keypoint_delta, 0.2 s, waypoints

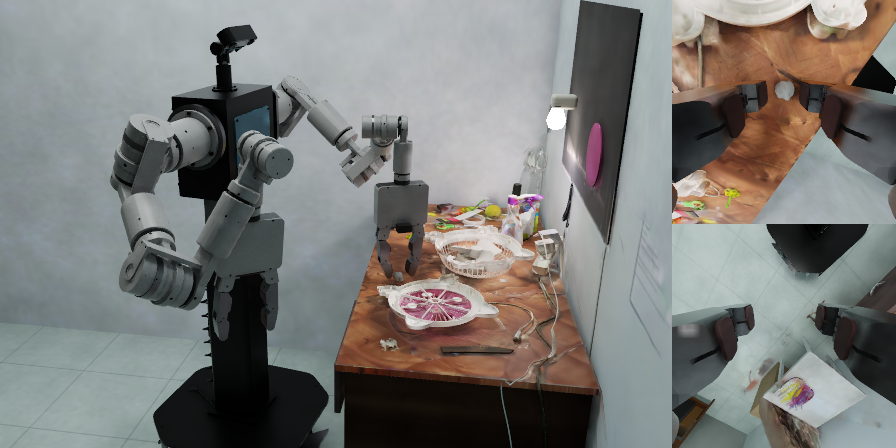R -214 769 1391, -8 99 6, 89 5 45, 101. L 189 831 1846, 1 100 0, -98 1 -21, 61. Camera 862, 0 34 94, 100 0 0

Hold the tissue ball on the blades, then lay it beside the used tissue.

R500500500501500501501500501 L501504499503499500494500499
